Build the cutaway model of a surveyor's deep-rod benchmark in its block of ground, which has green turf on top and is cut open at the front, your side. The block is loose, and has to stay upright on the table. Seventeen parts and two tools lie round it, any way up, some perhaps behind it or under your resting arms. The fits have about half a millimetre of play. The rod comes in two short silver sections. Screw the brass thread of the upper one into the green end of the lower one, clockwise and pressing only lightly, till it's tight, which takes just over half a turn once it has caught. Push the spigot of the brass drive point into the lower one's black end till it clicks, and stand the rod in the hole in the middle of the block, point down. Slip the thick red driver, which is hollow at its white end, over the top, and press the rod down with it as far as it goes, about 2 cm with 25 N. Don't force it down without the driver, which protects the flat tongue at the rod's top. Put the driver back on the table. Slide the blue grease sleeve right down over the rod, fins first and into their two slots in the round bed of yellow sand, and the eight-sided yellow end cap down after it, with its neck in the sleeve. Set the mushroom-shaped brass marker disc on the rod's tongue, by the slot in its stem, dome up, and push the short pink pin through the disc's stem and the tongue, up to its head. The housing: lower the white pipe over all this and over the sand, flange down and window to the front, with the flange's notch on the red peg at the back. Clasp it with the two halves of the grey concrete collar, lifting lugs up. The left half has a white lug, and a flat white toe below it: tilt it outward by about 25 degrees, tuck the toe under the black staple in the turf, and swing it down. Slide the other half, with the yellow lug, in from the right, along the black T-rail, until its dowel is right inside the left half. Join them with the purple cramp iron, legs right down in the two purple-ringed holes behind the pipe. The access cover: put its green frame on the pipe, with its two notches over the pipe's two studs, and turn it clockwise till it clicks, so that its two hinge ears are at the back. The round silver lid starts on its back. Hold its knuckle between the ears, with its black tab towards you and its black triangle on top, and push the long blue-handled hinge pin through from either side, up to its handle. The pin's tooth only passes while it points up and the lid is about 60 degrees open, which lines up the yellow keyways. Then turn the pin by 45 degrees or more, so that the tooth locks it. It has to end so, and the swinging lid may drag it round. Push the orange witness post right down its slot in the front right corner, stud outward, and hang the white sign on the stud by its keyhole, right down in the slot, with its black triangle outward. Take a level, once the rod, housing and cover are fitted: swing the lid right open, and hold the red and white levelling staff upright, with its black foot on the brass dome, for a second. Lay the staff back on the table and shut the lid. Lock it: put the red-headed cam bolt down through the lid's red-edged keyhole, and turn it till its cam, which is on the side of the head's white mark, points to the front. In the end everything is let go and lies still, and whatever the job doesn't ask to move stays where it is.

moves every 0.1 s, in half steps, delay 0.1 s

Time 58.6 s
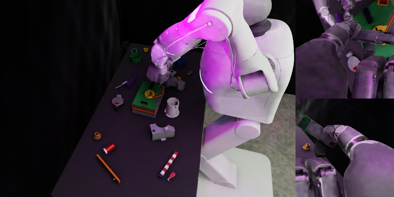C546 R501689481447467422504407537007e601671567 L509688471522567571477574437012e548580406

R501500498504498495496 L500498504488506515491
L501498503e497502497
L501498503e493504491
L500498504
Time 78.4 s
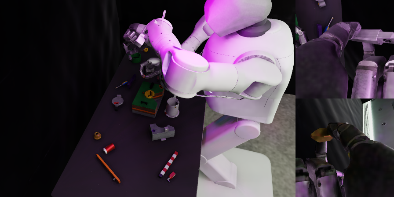C546 R492698478451512414585525455012e588675559 L473661479431571484454475585011e526614383

R464450488457518505490e504562439
R467462502461518502490e509552443
R472474513465518502490e511544449
R478484517471516502490e511536455
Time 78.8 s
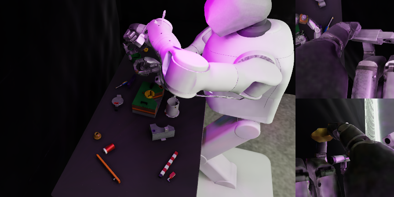C546 R483687476439482423577510437012e589688546 L473661479431571484454475585011e526614383

R485492518477514500490e512528464
R490496515484512498490e510520474
R494498510490506498490e506510485
R498500506e502504494
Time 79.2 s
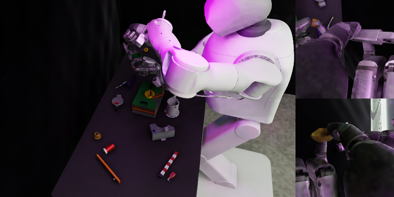C546 R481686479433474430572502430012e590692540 L473661479431571484454475585011e526614383

hold
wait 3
R498498506501502498490
R498496512500502496490
R497496514500502494490
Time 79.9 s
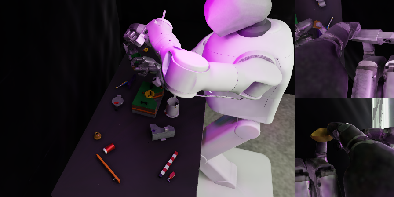C546 R481686480432474431571500430012e591693540 L473661479431571484454475585011e526614383

R496498511e520512493
R496498509501502496490e523518485
R499502508500502494490
R499498508
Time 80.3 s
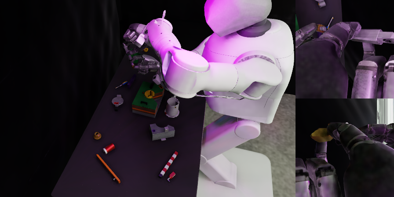C546 R480685482430477432570498429012e594694540 L473661479431571484454475585011e526614383

R497498507500500496490
R497498507e515512489
R500498506e519516484
R498492506500502496490
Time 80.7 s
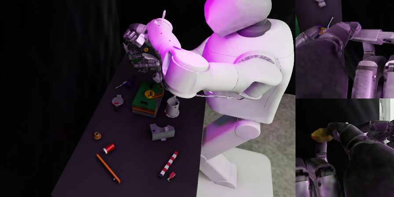C546 R480685484430478432570496429012e595694540 L473661479431571484454475585011e526614383

R493482508500502494490
R495488507
Re506504496
Re507506494
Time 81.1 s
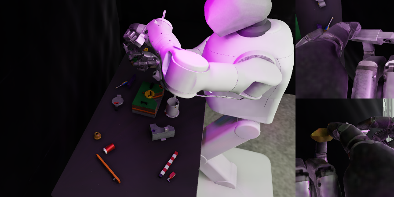C546 R479682485429480433570494428012e595694540 L473661479431571484454475585011e526614383

hold
hold
hold
R498498499
R498496499
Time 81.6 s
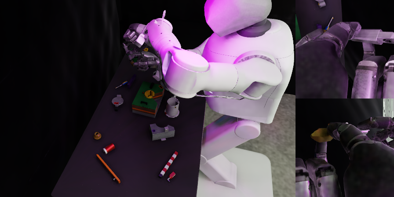C546 R479683485429480433569494428012e596695540 L473661479431571484454475585011e526614383

R497488497
R495480496e503508486
R497482497e506512483
R497486497
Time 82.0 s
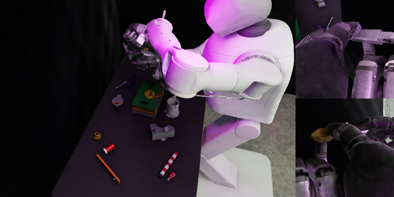C546 R478680484429481432570494428012e596695538 L473661479431571484454474585011e526614383

R497488497
R497488497
R498494499e504508489
Re507508488
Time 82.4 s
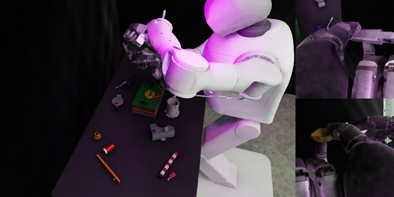C546 R478678484429481433569494428012e596696538 L473661479431571484454475585011e526614383

hold
hold
R502500501
R502502501
R502504501
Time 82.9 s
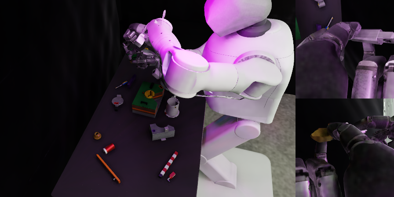C546 R478678484429481433569494428012e597697536 L473661479431571484454475585011e526614383

R499504502
Re506506490
Re506506490
hold
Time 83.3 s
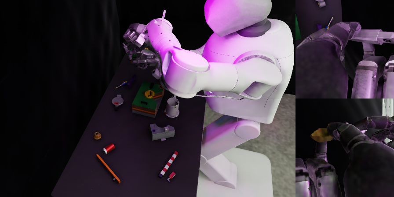C546 R478678484429480432570494428012e597697535 L473661479431571484454475585011e526614383

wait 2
R500500500
hold
R500498500498500499514
R500498500498500499506
R500500500500500500516e508508486
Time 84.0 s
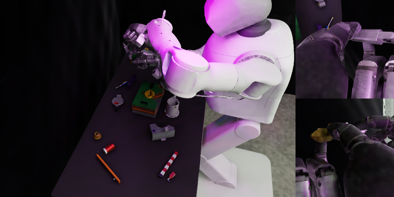C546 R478678484429480433570494428016e597698534 L473661479431571484454475585011e526614383

R500500500500500500511e508508484
R501500498500500500507
hold
R509496510
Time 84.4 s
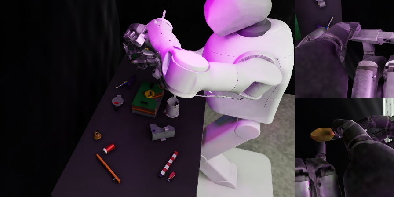C546 R478678484429480433569493428025e599698534 L473661479431571484454475585011e526614383

R517494517
R518494520
R519494518
R521494519e528504504
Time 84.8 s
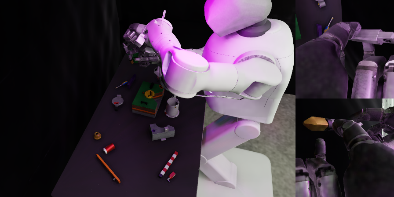C546 R481677487429480433569494428026e601698536 L473661479431571484454475585011e526614383

R518494520e527504502
R515496516
R514496514501500498513
R514496514501500498513
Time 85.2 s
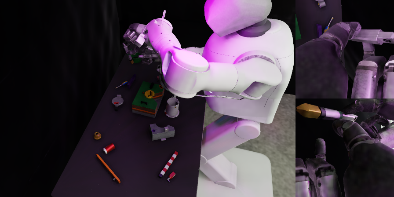C546 R485675491429480433569494428029e606698538 L473661479431571484454475585011e526614383

R512496513500500500507
R511496511
R511496511
R509498510
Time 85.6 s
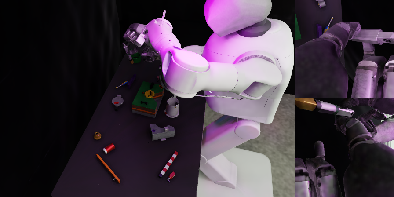C546 R487674493429480433569493428037e609697540 L473661479431571484454475585011e526614383

R508498507
R508496507
R508496507
R506498507
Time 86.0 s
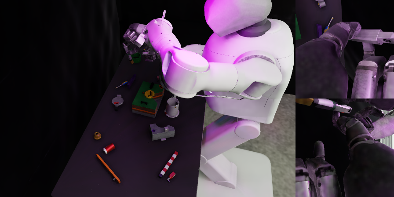C546 R489674495429480433569493428037e611697541 L473661479431571484454475585011e526614383

R506500507
R506498507
R505498504
R505498504
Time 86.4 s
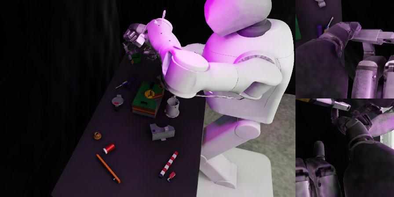C546 R490673496429480433569493428037e612696542 L473661479431571484454475585011e526614383

R504498506
R504498506
R507498505
R507498505
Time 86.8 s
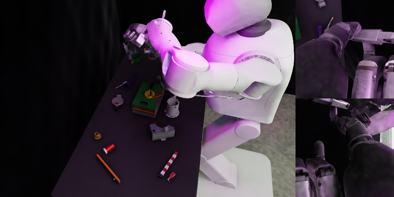C546 R491673497429480433569493428037e613696543 L473661479431571484454475585011e526614383

R504500506
R504500506
R505498504
hold
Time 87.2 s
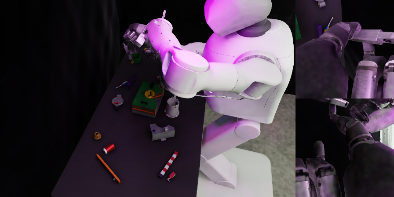C546 R492673498429480433569493428037e614696544 L473661479431571484454475585011e526614383

hold
hold
hold
R502490488509496505500e495496507
R509466459528482517500e479482526
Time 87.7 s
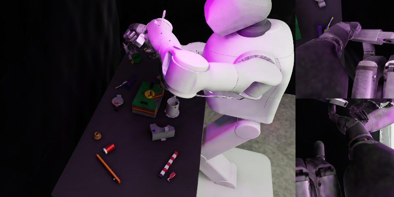C546 R492672498429481432570495429037e613695545 L473661479431571484454475585011e526614383

R525446424552464531500e461462552
R545448404573452539500e451440571
R563478408589446541500e450420580
R572518433601444538500e458402582
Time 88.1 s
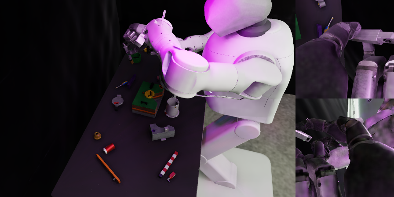C546 R500663481455502411583539459037e606685556 L473661479431571484454475585011e526614383

R571556478606450530500e473390577
R560578529605460521500e490388567
R545580573596470511500e506396552
R531566593580482503500e517414539
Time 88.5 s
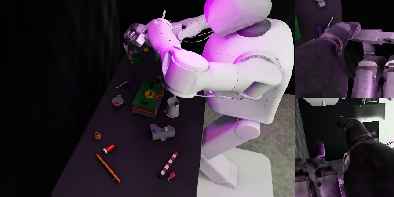C546 R514676480480564426575558531037e601664571 L473661479431571484454475585011e526614383

R522546588560492499500e520436525
R512524558534496500500e516462515
R504508523513498501500e505486504
R500502504
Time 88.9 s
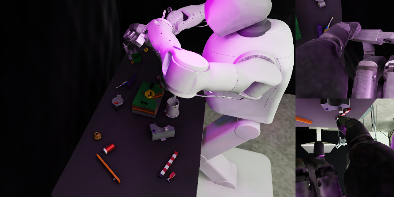C546 R518684495484587453572543555037e604651576 L473661479431571484454475585011e526614383

hold
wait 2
L501504498503498499492e499504497
L503514493506496490492e499510491
L506528483510492478492e500516483
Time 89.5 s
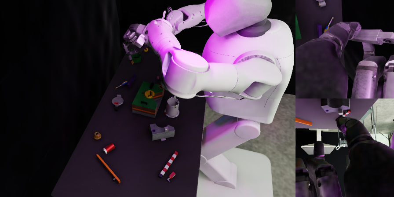C546 R518684495484587454572542555037e604651576 L473662479433572484453474584011e526615382

L509538476516488470492e501524475
L511546472522482464492e503530469
L515550467525478458492e505536464
L520552465526474454492e507540458
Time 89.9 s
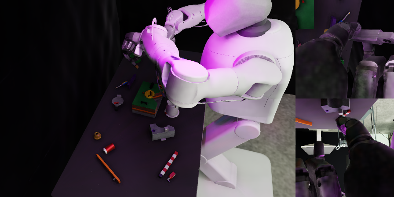C546 R518684495484587454572542555037e604651576 L476671474454588489438477575011e527620376

L523552462529472451492e513540456
L524550460531470448492e516540453
L522544459531466448492e520540454
L521538461529464451492e523538455
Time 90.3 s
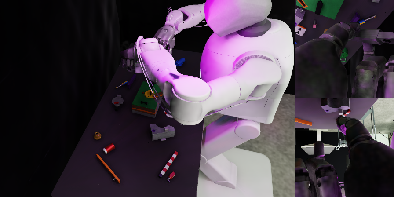C546 R518684495484587454572542555037e604651576 L481682466492600504417491556011e530629367

L519534460527464452492e525534458
L517528461525466456492e526530461
L514522464523468462492e526526465
L512518468520472465492e524520471
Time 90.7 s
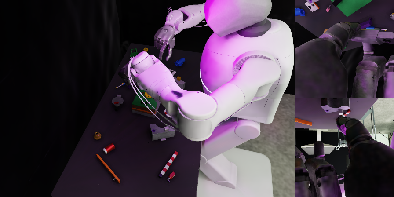C546 R518684495484587454572542555037e604651576 L485688458522594525406513533011e535636359

L508514473515478472492e520516476
L505510481510482480492e515512482
L502506488506490490492e508506490
L501502496503496497492e503502497
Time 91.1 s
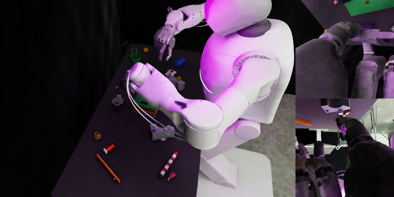C546 R518684495484587454572542555037e604651576 L487691453534586538406528521011e538639354

hold
hold
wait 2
L501498503501500498492e499500502
L505496508506498496492e499502502
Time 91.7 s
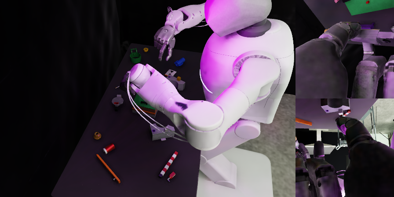C546 R518684495484587454572542555037e604651576 L487691453534585540406528520011e539639353

L510494519510496491492e499506502
L515492527516494487492e499510502
L519488533522492483492e499512502
L524486539524490477492e499512502
